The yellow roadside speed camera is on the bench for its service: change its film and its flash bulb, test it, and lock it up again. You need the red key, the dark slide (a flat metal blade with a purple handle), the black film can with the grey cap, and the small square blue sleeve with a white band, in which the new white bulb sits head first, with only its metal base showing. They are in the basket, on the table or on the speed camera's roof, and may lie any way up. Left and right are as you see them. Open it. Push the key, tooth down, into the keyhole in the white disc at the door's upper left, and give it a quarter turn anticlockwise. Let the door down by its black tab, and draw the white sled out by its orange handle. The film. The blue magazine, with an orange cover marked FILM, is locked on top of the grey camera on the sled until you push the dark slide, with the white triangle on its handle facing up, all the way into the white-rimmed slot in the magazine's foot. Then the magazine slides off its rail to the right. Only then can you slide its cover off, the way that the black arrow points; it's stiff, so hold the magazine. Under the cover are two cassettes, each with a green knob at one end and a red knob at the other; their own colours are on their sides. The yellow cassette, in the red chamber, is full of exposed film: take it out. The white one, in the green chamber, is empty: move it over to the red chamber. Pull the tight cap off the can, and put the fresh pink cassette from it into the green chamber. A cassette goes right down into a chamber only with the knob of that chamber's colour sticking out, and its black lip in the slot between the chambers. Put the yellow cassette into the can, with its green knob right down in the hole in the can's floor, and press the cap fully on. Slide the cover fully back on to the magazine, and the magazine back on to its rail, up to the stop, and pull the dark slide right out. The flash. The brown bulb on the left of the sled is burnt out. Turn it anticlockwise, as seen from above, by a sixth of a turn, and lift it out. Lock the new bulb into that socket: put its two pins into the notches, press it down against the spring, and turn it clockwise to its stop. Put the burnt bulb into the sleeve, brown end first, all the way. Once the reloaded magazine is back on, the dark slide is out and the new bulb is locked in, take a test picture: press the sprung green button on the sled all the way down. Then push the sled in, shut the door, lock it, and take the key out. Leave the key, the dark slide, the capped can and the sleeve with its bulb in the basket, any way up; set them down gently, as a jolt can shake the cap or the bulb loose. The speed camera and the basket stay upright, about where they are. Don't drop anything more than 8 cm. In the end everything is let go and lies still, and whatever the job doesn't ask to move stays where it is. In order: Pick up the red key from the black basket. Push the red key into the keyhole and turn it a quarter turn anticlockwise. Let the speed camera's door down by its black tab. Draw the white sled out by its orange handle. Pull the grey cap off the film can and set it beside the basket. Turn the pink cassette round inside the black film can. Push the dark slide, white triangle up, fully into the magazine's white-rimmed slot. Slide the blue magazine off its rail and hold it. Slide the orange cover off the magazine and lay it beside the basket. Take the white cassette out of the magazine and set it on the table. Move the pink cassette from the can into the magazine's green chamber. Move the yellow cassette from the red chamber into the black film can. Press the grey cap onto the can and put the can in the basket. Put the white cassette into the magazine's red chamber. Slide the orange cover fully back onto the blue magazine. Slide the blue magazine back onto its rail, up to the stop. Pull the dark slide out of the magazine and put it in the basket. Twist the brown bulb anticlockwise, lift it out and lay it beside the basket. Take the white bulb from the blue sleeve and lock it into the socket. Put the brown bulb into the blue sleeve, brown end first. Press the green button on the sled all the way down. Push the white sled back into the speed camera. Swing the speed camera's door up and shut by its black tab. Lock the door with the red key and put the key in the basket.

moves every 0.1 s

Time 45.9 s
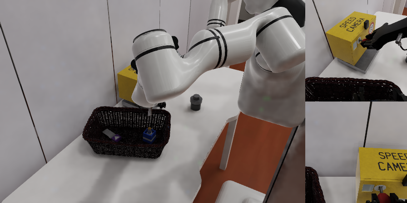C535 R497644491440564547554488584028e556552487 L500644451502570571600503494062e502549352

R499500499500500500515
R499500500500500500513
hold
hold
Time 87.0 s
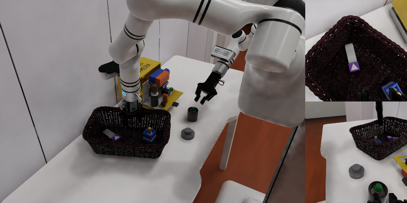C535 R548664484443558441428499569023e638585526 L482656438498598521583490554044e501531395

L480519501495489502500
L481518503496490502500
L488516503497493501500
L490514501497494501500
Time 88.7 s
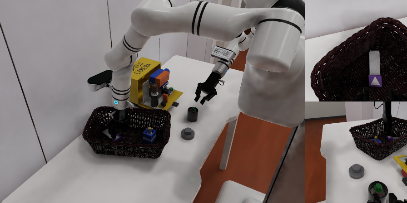C535 R548664483443559443429500571023e637583528 L470669440489599512569499572044e503545407

R501496494508511492500
R501495496509514492500
R498497498507512494500
R494493506506507498500
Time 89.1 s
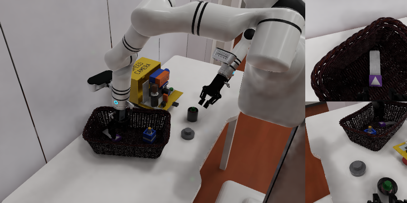C535 R551664479443570458444504583023e626568538 L470669440489599512569499572044e503545407

R489490510507509499500
R492494505506515494500e432476500
R494495500507515491500
R496496497507515490500
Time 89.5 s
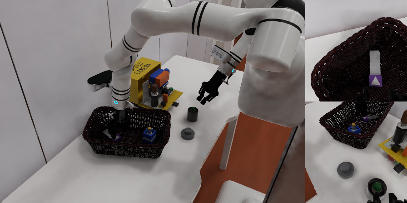C535 R549662481443578474459501591023e602558539 L470669440489599512569499572044e503545407

R499498496504507494500
R500500496
hold
hold
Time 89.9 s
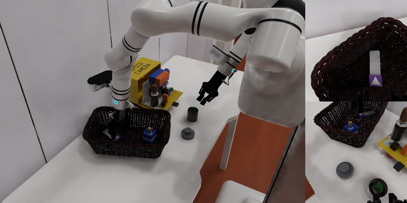C535 R549661480446581480465500594023e594558536 L470669440489599512569499572044e503545407

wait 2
R498502500
R495503499500501500500
R495503497
R494502497
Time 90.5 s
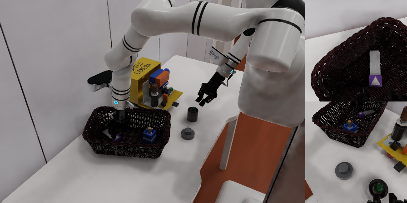C535 R548663480446582481465499594023e593559535 L470669440489599512569499572044e503545407

R494503497500502500500
R494502497
R494502496
R493503498
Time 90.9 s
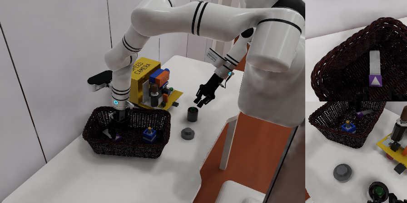C535 R546664479446582482467499594023e591561534 L470669440489599512569499572044e503545407

R495502497
R495502496
R494503496
R494502497
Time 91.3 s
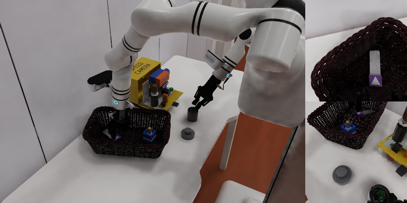C535 R544666479446582482467499594023e590562533 L470669440489599512569499572044e503545407

R495502497
R495503497
R496503497
R497503497
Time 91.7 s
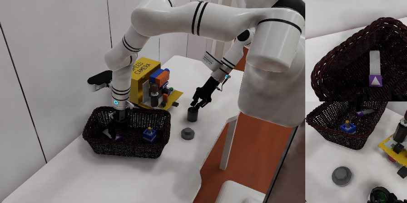C535 R542667478446582482467499594023e589563532 L470669440489599512569499572044e503545407

R497503498
R497503498
R497502498499501500477
R499501498499501500477
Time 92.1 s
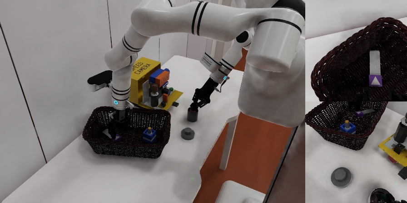C535 R542668478445582482467499594012e588563532 L470669440489599512569499572044e503545407

R500500498499500500488
R500500499500500500488
R500500499500500500488
hold
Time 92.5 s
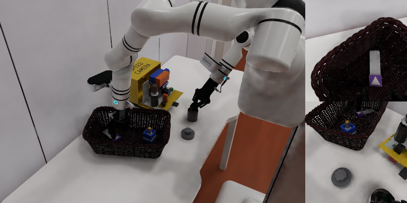C535 R541668478445582482467499594012e588563532 L470669440489599512569499572044e503545407

R500500500
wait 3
R500500500500492500490
R500499500500485500490
R500499502501482500490
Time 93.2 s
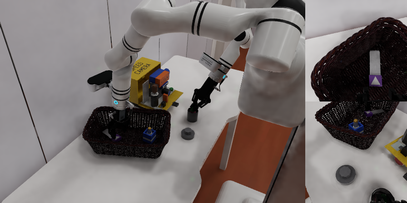C535 R542668477449582474454500589012e589560533 L470669440489599512569499572044e503545407

R500499502501481500490
R499499502501481500490
R499499502500481501490
R499499502500481501490
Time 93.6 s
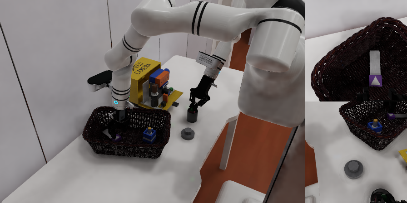C535 R541668477457581460431499573012e592556535 L470669440489599512569499572044e503545407

R502502503501482500490
R501501501501482500490
R502501501500482499490
R502501500500482499490
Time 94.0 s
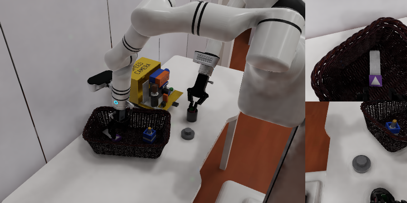C535 R541668477469582451414499552012e594558536 L470669440489599512569499572044e503545407

R503501499500482499490
R502501498499482500490
R502501498499482500490e493514493
R502501497500482499490
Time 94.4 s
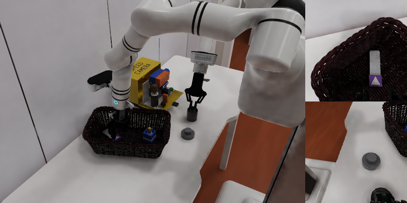C535 R541668478481582445405498531012e593562535 L470669440489599512569499572044e503545407

R502500497500482499490
R500499497500481500490
R500500496499481500490
R499500495499489500514
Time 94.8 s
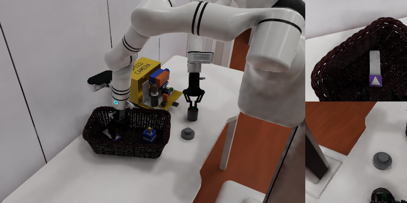C535 R542668477498582443400499503013e585566529 L470669440489599512569499572044e503545407

R500500495500497499510
R500500498500500500508
hold
hold
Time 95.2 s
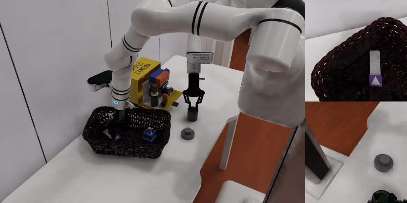C535 R542668476498582442400499502022e584566528 L470669440489599512569499572044e503545407

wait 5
R500490510
R500481519 L500500499499499500500
R496477527501502503500
R494476528502503505500
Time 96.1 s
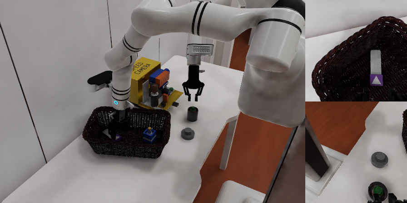C535 R541661484496582443400497503022e588561532 L470669440489599511569500573044e503545407

R495480526502504505500
R491480526503506509500
R488479527503508513500
R490484523503507510500
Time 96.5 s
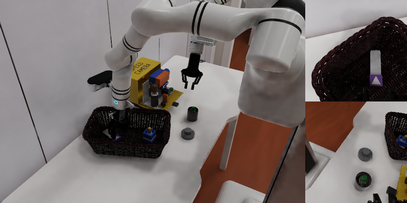C535 R538653494480582447402483510022e598554538 L470669440489599511569500573044e503545407

R490485523503508510500
R486480524502510514500
R492488521502508509500
R494491519502507509500
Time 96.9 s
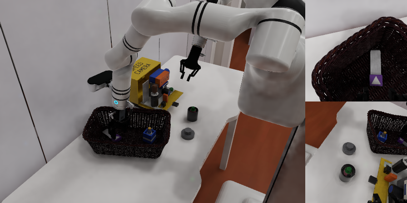C535 R534647501464580452407469519022e607550541 L470669440489599511569500573044e503545407

R489485519501508515500
R488487526501511516520
R489492525501512515520
R488496521502511515513
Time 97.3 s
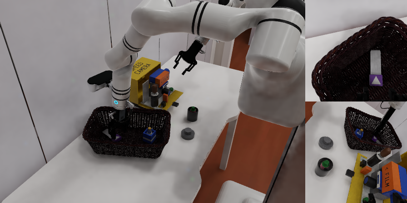C535 R527641511438569461421446529040e622555542 L470669440489599511569500573044e503545407

R491501518501509512500
R493502513500507509500
R493503510500506507500
R494504507501505506500
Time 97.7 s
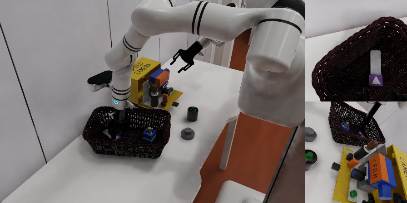C535 R524641516428561468431436534041e630562540 L470669440489599511569500573044e503545407

R495504506501505505500
R496503505500504504500
R496502504500503504500
R496503505500503503500
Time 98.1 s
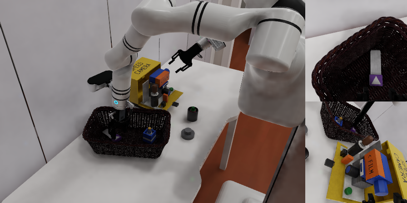C535 R522642518422556473438430536041e633569537 L470669440489599511569500573044e503545407

R496504505500503503500
R497502504500502503500
R499502502
hold
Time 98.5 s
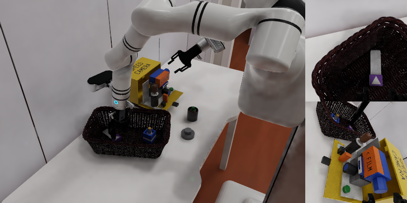C535 R521643520419554475441429538041e634572535 L470669440489599511569500573044e503545407

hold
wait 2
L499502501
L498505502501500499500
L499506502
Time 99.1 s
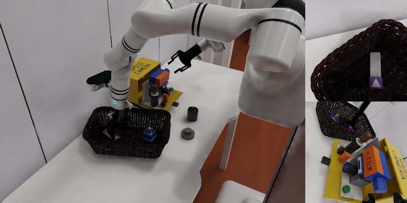C535 R521643520419554475441429538041e634572535 L469669441489599512569499573044e503546407

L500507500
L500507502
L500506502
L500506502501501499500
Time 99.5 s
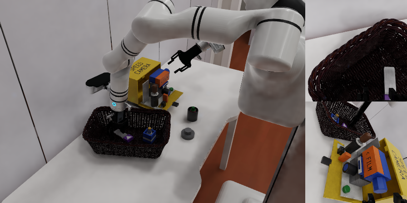C535 R521643520419554475441429538041e634572535 L468672442490599512569498573044e503550407

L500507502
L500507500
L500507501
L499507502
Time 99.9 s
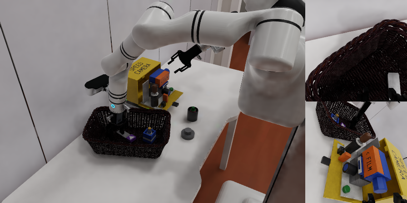C535 R521643520419554475441429538041e634572535 L467673442490599513569498572044e502552407

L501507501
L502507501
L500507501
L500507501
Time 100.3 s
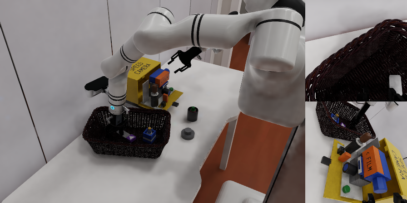C535 R521643520419554475441429538041e634572535 L466676443490599513569498572044e503556407

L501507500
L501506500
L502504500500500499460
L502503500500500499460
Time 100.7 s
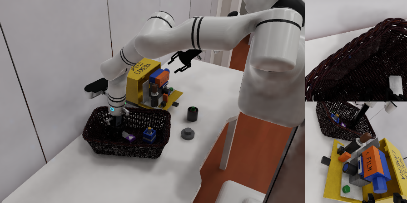C535 R521643520419553475441429538041e634572535 L466678443490599513569498572022e503558407

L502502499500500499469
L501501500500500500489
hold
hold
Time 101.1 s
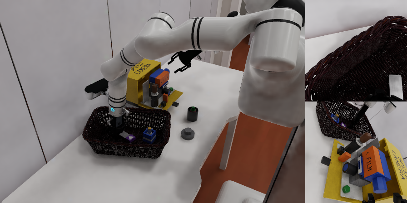C535 R521643520419553475441429538041e634572535 L467678443491599513569497573000e503559407

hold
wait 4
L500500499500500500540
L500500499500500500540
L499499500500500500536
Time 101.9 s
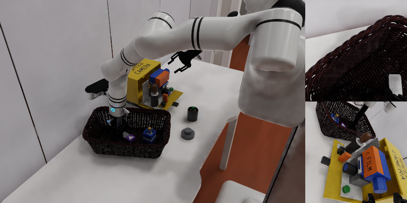C535 R521643520419553475441429538041e634572535 L467678443491599513569497572035e503559407

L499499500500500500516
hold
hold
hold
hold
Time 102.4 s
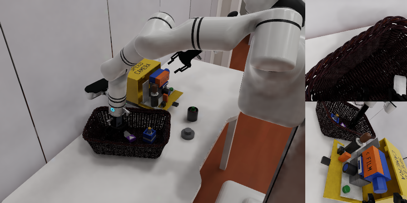C535 R521643520419553475441429538041e634572535 L466678443491599513569497572044e503559407

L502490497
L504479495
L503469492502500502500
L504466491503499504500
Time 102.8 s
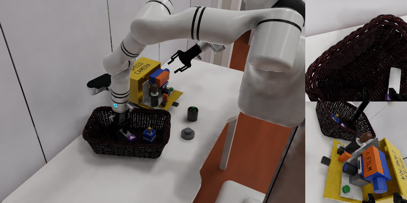C535 R521643520419553475441429538041e634572535 L471670440491599513569497572044e502548405

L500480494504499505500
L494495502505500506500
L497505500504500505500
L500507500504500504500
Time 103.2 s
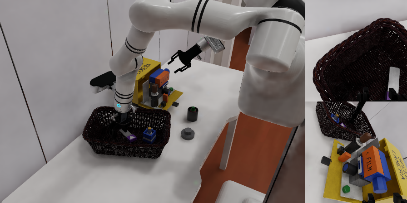C535 R521643520419553475441429538041e634572535 L470668440484597519569497572044e502541404

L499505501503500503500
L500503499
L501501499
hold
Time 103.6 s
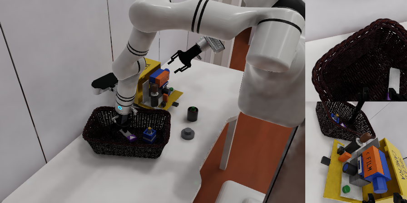C535 R521643520419553475441429538041e634572535 L470669440482596521569497572044e502541404

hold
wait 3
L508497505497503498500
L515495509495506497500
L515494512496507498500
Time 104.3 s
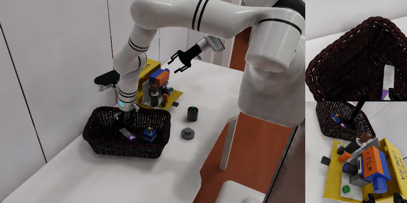C535 R521643520419553475441429538041e634572535 L473668441485597518572498570044e503541406

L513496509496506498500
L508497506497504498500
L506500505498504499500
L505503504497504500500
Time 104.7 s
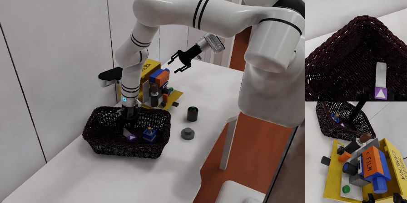C535 R521643520419553475441429538041e634572535 L477667444488598514577500564044e504540409

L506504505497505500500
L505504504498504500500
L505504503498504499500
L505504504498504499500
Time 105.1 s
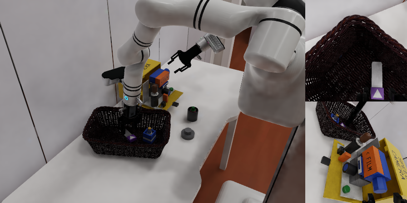C535 R521643520419553475441429538041e634572535 L478669445489599512580502560044e505542411

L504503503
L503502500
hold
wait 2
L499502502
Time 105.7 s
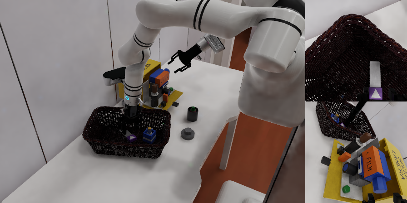C535 R521643520419553475441429538041e634572535 L479669446490599511581502559044e506543412

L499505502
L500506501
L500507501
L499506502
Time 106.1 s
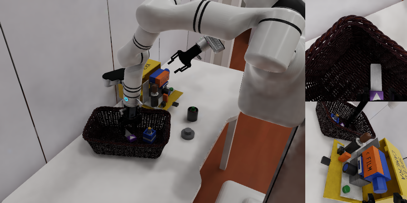C535 R521643520419553475441429538041e634572535 L478671447490599511581502559044e506545412

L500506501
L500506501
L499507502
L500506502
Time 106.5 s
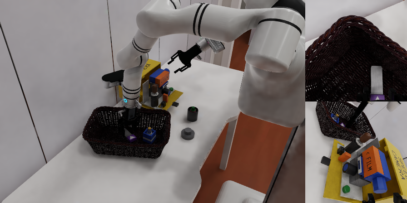C535 R521643520419553475441429538041e634572535 L478673448490599511581502559044e506548413

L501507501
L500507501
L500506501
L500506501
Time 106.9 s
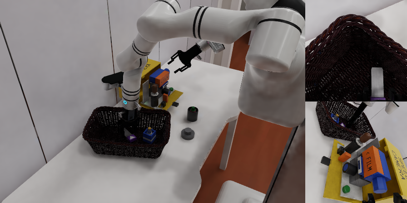C535 R521643520419553475441429538041e634572535 L477676448490599511581502559044e506551413

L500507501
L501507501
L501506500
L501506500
